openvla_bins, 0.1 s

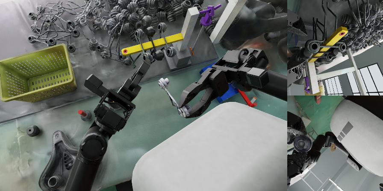R 123 46 581, -74 64 -20, -48 -71 -51, 41. L 3 -115 721, 40 -74 55, 42 -38 -82, 56. Camera 894, 0 -29 -96

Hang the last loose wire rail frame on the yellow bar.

128 128 128 128 128 128 0 124 138 124 138 124 137 188
